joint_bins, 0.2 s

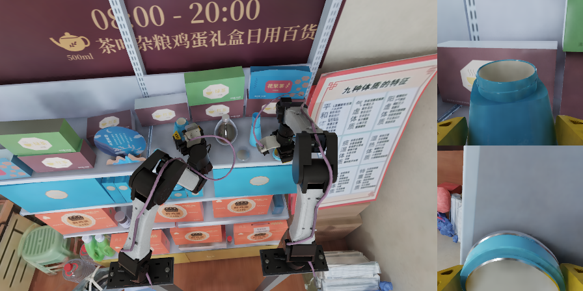R joints -4 117 91 -65 0 -105, 382 -276 15, -1 0 -100, 98 19 -1, 60. L joints -35 126 55 78 -58 7, 467 90 90, 92 38 6, 38 -92 -3, 58. Camera -153 -19 867, 57 -2 -82, -7 -100 -3

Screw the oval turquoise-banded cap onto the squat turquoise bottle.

128 126 139 114 128 128 51 117 119 113 133 126 129 46
